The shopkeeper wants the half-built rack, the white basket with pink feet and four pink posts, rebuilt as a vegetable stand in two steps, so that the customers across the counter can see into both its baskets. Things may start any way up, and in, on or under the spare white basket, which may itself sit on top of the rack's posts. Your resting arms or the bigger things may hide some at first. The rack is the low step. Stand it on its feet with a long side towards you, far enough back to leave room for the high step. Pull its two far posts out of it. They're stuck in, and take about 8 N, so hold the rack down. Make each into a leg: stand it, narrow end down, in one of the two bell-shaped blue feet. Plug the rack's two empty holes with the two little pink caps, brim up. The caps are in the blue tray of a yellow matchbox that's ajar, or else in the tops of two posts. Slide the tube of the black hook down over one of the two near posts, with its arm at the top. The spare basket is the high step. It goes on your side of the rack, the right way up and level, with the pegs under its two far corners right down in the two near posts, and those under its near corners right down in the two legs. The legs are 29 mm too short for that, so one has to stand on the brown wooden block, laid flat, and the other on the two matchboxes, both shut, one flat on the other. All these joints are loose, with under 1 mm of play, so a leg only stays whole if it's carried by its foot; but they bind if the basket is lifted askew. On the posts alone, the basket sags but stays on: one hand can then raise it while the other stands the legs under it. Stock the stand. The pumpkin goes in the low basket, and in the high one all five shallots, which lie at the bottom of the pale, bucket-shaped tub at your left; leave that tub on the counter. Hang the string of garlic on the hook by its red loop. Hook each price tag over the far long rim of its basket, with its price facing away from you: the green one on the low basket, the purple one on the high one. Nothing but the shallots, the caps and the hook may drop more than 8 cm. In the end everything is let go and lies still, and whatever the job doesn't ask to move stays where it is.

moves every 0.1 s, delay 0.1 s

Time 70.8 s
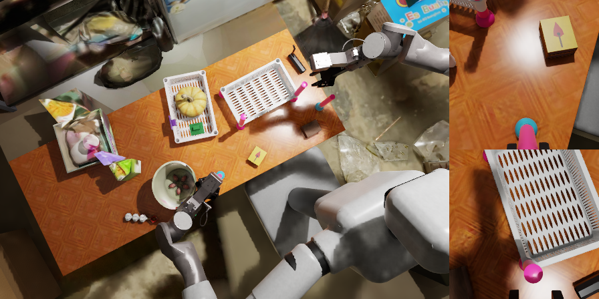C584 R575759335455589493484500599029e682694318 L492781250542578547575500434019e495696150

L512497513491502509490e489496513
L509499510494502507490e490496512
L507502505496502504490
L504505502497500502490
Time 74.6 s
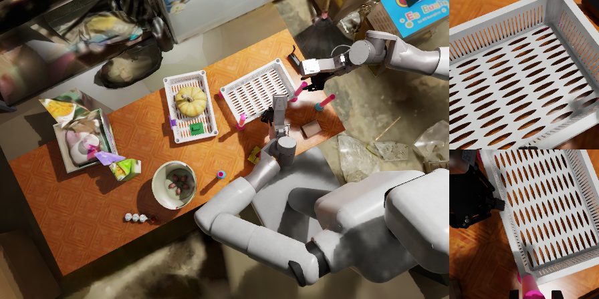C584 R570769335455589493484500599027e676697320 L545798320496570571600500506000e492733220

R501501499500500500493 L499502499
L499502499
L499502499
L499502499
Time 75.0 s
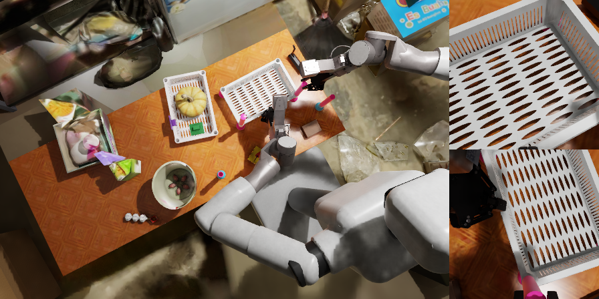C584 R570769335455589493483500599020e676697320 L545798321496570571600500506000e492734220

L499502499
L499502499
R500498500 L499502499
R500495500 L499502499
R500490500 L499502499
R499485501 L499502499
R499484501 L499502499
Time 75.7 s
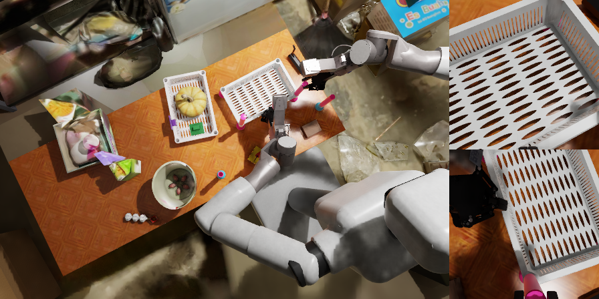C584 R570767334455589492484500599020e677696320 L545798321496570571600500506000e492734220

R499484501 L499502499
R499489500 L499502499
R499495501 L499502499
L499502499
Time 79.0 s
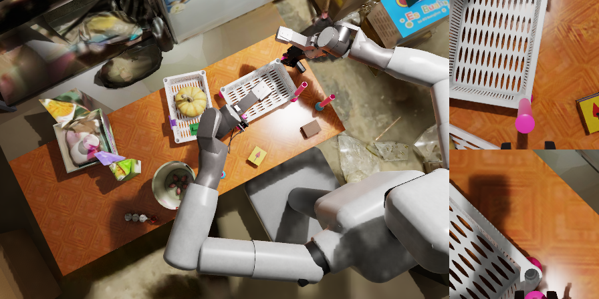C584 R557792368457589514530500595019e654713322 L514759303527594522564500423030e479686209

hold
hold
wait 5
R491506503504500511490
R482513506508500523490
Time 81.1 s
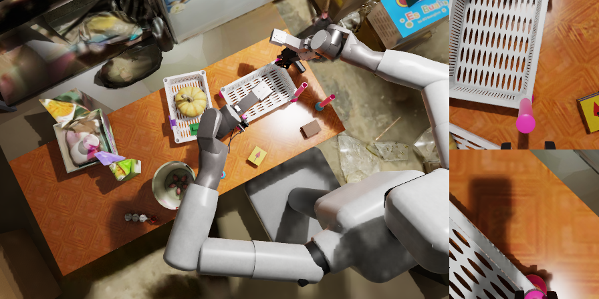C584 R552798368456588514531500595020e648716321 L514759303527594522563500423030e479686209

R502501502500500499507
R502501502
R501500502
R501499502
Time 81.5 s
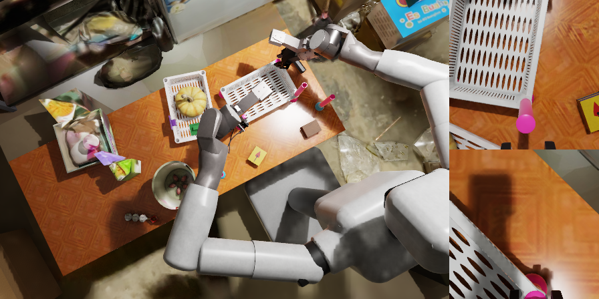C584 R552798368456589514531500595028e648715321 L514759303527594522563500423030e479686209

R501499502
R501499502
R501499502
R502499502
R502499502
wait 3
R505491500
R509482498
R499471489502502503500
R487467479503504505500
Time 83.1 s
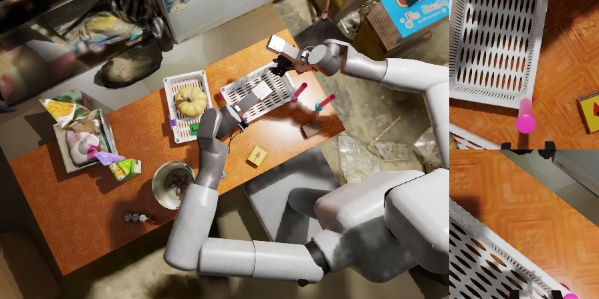C584 R543783355451583527544496590022e652721319 L514759303527594523564501423030e479686209

R490512430502509510484 L507522505
R504520429502508509500 L506522506
R515529437501507507500 L504515504
R518533443501506506500e519540466 L502509501
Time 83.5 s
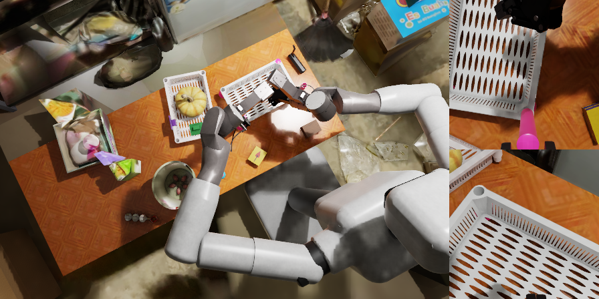C584 R539786331445573540557498582000e655737311 L516767305527594522563500423030e479689212

R513532466500504503500e512529474 L500506501
R505531482497501501500 L500506501
R501517497 L500504501
R501511498 L500502501
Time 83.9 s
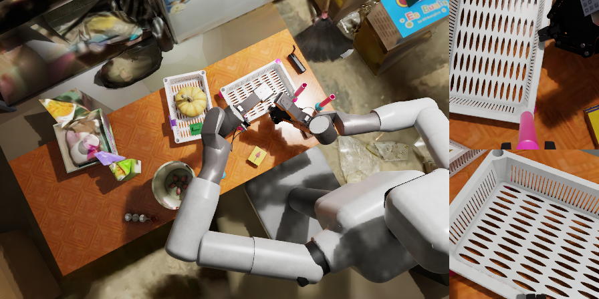C584 R543797320443570543560500580000e659746303 L517769305527594522563500423030e479690213

R500505499 L500501501500500501489
R500503499 L500501501500500501489
R500502498 L500501500500500500493
R500502498
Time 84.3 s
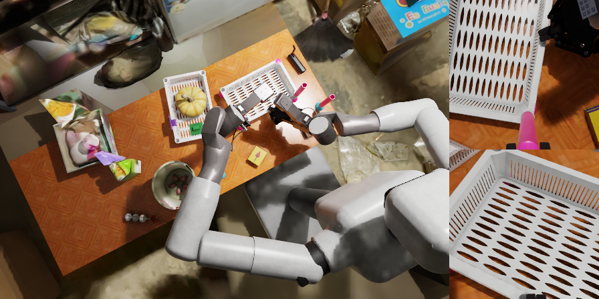C584 R543798320443570543560500580000e659747303 L517769305526594522563501423021e479690213

R500502498
R500502499
R500502499
R501502499
R501502499 L500498500
R501502499 L500495500
R501502499 L500490500
R501502499 L500485501
R501503499 L500482502
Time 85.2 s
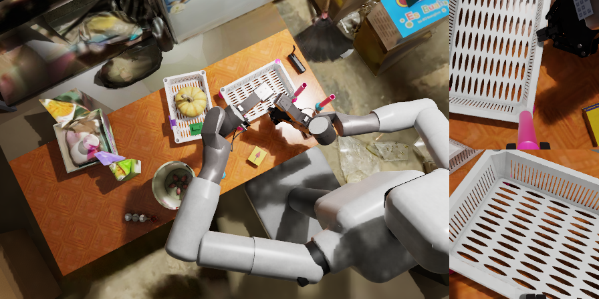C584 R542798320443570543560500580000e659747302 L517768305526594522563500423021e479689213

R501502500 L501483502
R501502500 L501489501
R501502500 L500495501
R501502500 L500498500
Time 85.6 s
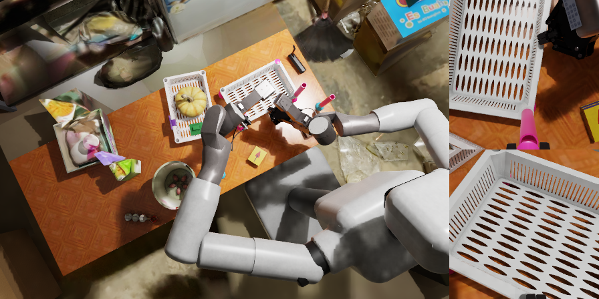C584 R542798319443570543560500580000e659747302 L517763305526594522563500423020e479687212

R501502500
R501502500
R501502500
R501502500
R501502500
R501502500
R501502500
R501502500
R501502500
R501502500
R503491498 L489494517500496500480
R505481496 L477488534500491500480
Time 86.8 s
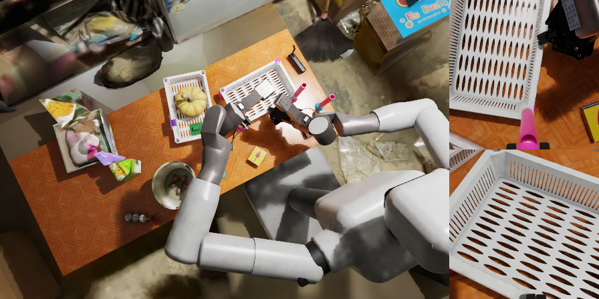C584 R543798319443570543560500580000e659746303 L516762306526594522564500423020e480687214

R506465503498502498540 L470502544500487500481
R507455510496503496540 L469520545500485500481
R502461539489509490535 L474541536499485500481
R500476560481515482515e450480517 L479550529500487500490
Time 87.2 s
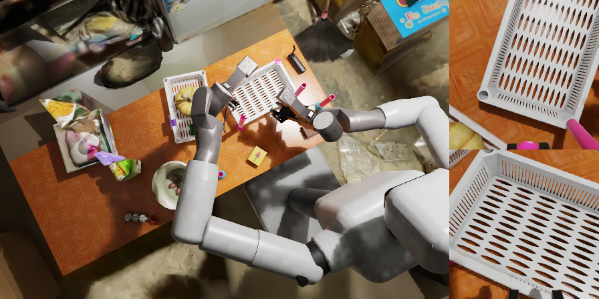C584 R547789321452579538563501578034e657743305 L505765323522594527577501436019e483690224

R505482575481517482500e452462526 L484557522499488499490e510540522
R511488572482515484500 L486558521499488499490e513542521
R529497570489512486500 L491549516499490499490
R538504562493509490500e497464517 L493537511499493499490
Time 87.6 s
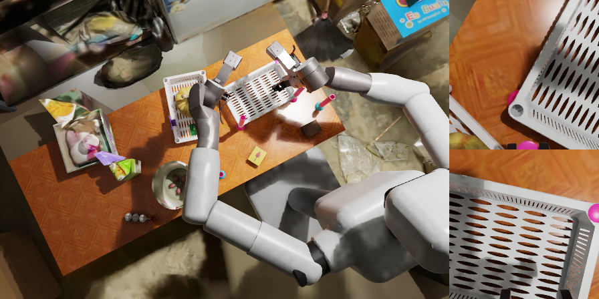C584 R553787345482597519578503563043e643731314 L497786333516594530587501450019e487702233

R548516546496505495500e519480512 L496518506500497499490
R556519543500503497500 L499507502
R547519529
R535516518
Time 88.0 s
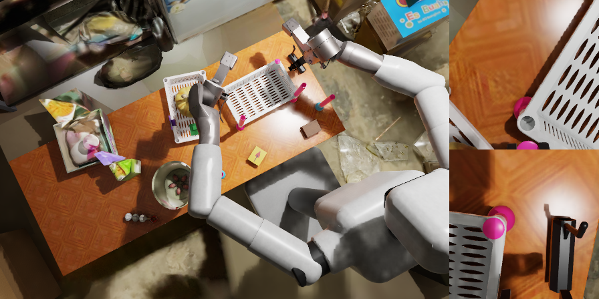C584 R572793363490598514581500558043e648724318 L496792335516594531588500453019e489707236

R516506509e514493503
R505500504e506491504
R499495504
R499495503
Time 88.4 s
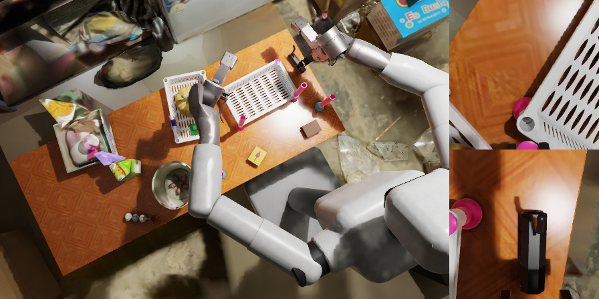C584 R578797366490599513582500558043e653723319 L496793335516594531588500453019e489707236

R499496502
R499496503
R499496503
R499496503
R499496503
R499496503
R499497501
R499498501
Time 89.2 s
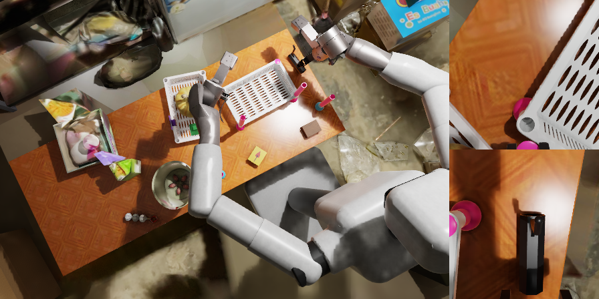C584 R578797366490599514582500558043e653723319 L496793335516594531589500453019e489707236

hold
hold
L504507508510500495490
L508513516521500489490
L504517504513499492490
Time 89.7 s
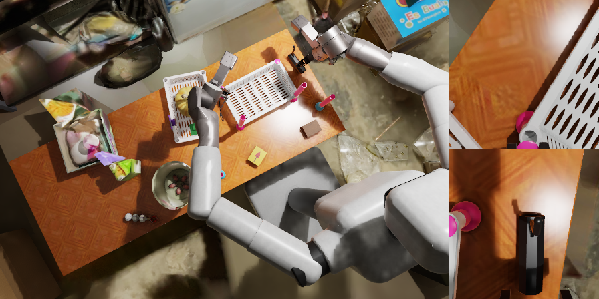C584 R578796366490599514582500558043e653722319 L497793339521589542588501453019e488709234

L501515496502499498490
L502505499
L500502498
L498501498496500502490
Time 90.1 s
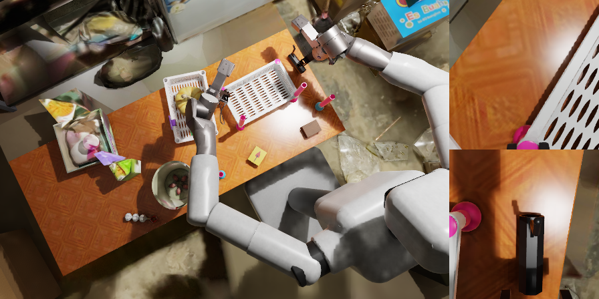C584 R578796366490599514582500558043e653722319 L498798339524585547589501454019e488714231

L499501499492500504490
L501501501490501505490
L500501501490501505490
L500501500492500505490
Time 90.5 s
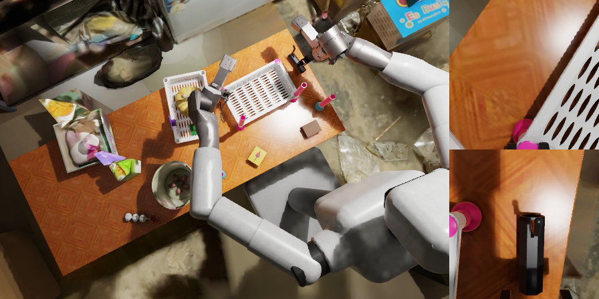C584 R578796366490599514582500558043e653722319 L498798338520590538589500454019e490712236

L499501500493500505490
L499501499496500503514
L499500499499500501509
L499500499500500500507
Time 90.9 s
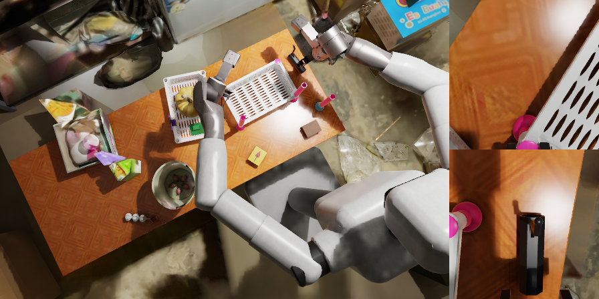C584 R578796366490598514582500558043e653722319 L498798339516594531589501454024e493710241

L501501498
L501501498
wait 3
L498491496
L496481493
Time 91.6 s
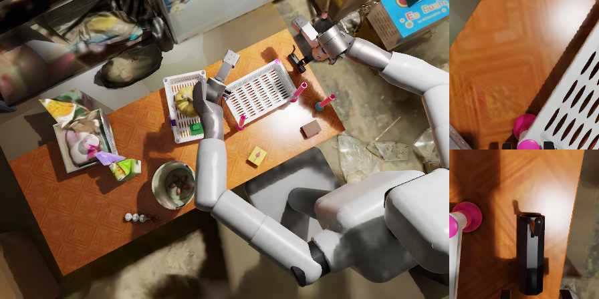C584 R578796366490598514582500558043e653722319 L498798338516594531589500454028e492710240

L495481491498507506500
L496486489497515511500
L494491479497526516500
L489493469498534519500
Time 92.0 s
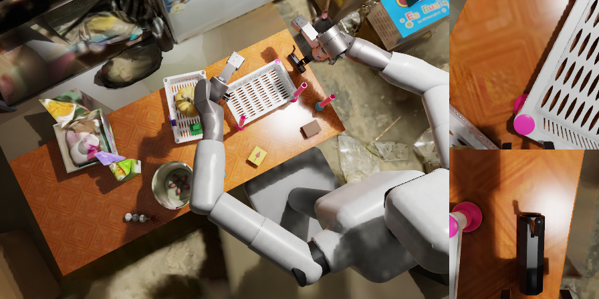C584 R578796366490598514582500558043e653722319 L496792333510596526580508440028e490704238

L487493463498537520516
L487492463499537519516e484481471
L487494465499538518510e486485470
L488497467498538516500
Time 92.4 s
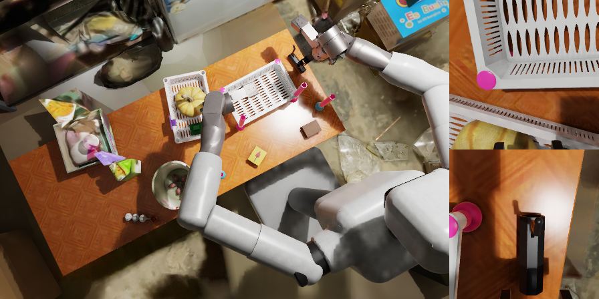C584 R578796366490598514582500558043e653722319 L491790320495597524532524408043e484694229

L487499470497538514500
L485500473497539513500
L483503477497539512500e493498477
L482506480496539510500e494503480
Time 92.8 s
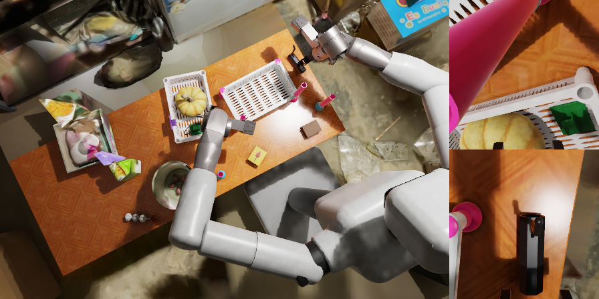C584 R578796366490598514582500558043e653722319 L485790309488596525470521407043e481689219

L482509484495539507500
L480511486495539507500
L477512488494538507500
L478512488493538506500
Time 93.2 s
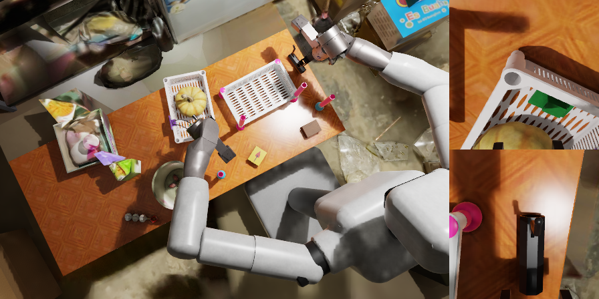C584 R578796366490598514582500558043e653722319 L479794302493597525420509441043e479690215

L482509491495530505500e500508504
L487508492496521504500e500508502
L495504498498510501500
L498501501
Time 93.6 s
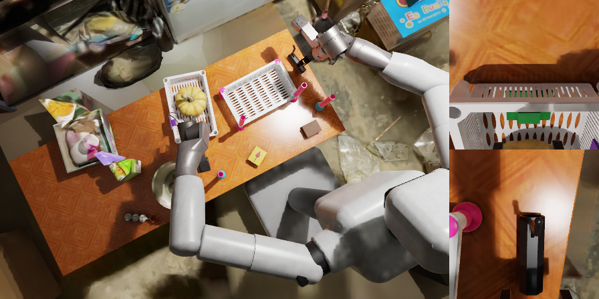C584 R578796366490598514582500558043e653722319 L473797299496598521403501477043e480692216

hold
hold
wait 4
L499514502
L497529504
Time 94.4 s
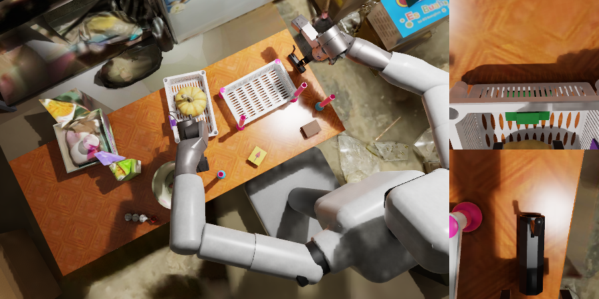C584 R578796366490598514582500558043e653722319 L472798299496598521402500478043e480692218

L498533503
L498529502
L499520502
L499514500
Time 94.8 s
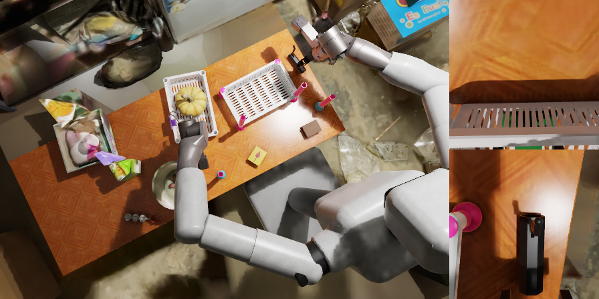C584 R578796366490598514582500558043e653722319 L472809301496598521402501478043e482697223

L499507500500500500460
L499503500500500500460
L499501500500500501471
L500501499500500501476
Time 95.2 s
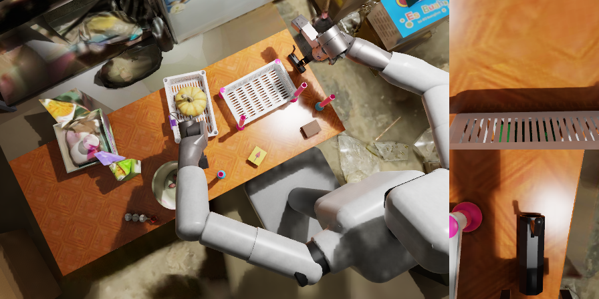C584 R578796366490598514582500558043e653722319 L471811302496598521402500478025e482699224

L501501499500500500476
L501501499500500499476
hold
hold
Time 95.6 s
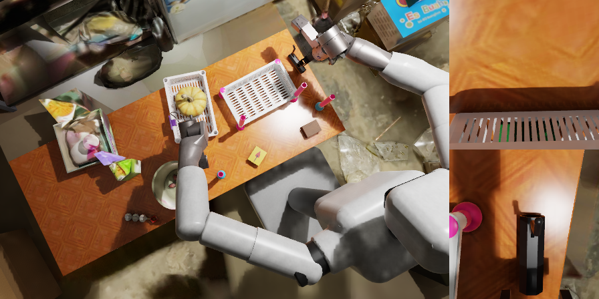C584 R578796366490598514582500558043e653722319 L471811302496598521402500478025e482699224

hold
hold
L500486498
L500470498
L500457502501492501490
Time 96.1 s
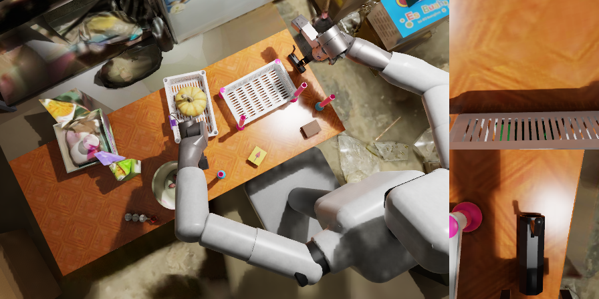C584 R578796366490598514582500558043e653722319 L471809300496598519402500478025e482698223

L501454503502484501490
L505462504501473498490
L507471505501463496490
L509478510500460494490e500505500
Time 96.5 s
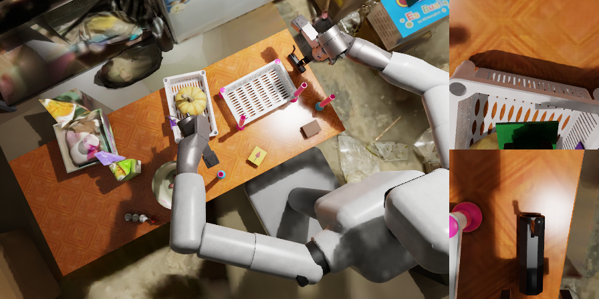C584 R578796366490598514582500558043e653722319 L472794300491598517415502447025e480692218

L511480513499460492490e501508506
L513484518500460490490
L514485520500460490490
L513486519499460489490
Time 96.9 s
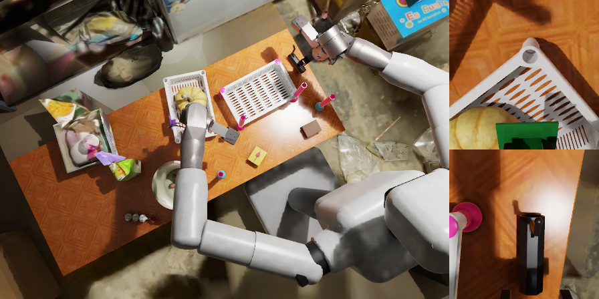C584 R578796366490598514582500558043e653722319 L477787305496599511462508408025e481694220

L514487520499461489490
L513487521500460489490
L515487521501460488490
L517489521503460488490
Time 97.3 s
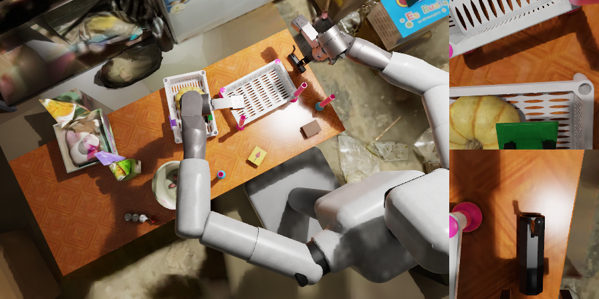C584 R578796366490598514582500558043e653722319 L483783312506599510523509403025e483695225

L519490521505461489490
L523492521507462489490
L524494522509462489490
L527497521512462490490
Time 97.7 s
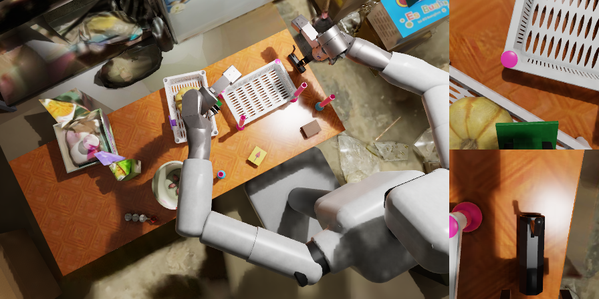C584 R578796366490598514582500558043e653722319 L490779322512596525575508434025e483701225

L530498521514462491490
L529501515513471493490
L526502512512477494490e517560490
L524503510512480495490e521555492
